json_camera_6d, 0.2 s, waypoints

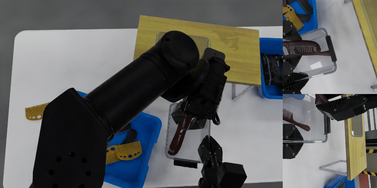R 199 142 745, 6 -58 81, 99 15 4, 4. L 123 77 697, -10 43 90, 92 39 -9, 32. Camera 869, 4 -33 -94
{"right": {"position": [0.199, 0.142, 0.745], "rotation": [0.147, -0.801, -0.580, 0.987, 0.154, 0.037], "gripper": 0.004}, "left": {"position": [0.123, 0.077, 0.697], "rotation": [0.388, -0.812, 0.435, 0.917, 0.390, -0.091], "gripper": 0.032}}

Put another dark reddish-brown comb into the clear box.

{"right": {"position": [0.199, 0.142, 0.745], "rotation": [0.148, -0.800, -0.582, 0.987, 0.155, 0.037], "gripper": 0.000}, "left": {"position": [0.143, 0.084, 0.720], "rotation": [0.440, -0.785, 0.435, 0.892, 0.439, -0.111], "gripper": 0.019}}
